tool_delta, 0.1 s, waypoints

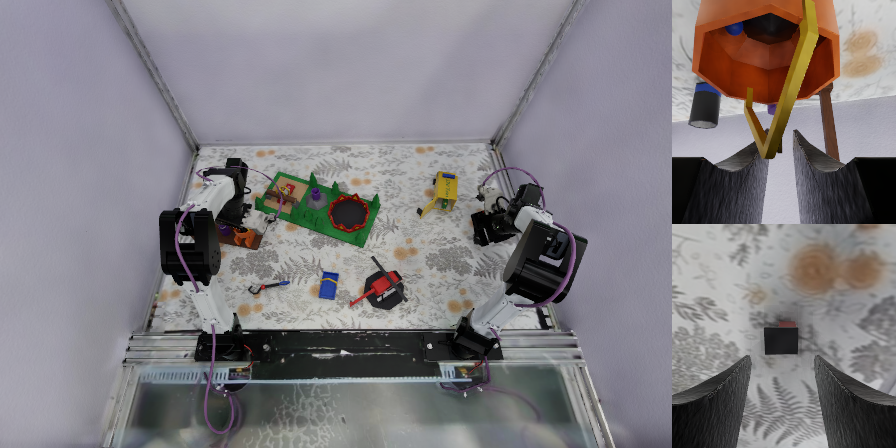R 447 925 495, -16 88 45, 94 0 33, 56. L -372 874 533, -29 95 5, -23 -2 -97, 18. Camera 965, -2 86 51, 100 2 0

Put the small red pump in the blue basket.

R500500520501503499499 L496499496501498500501
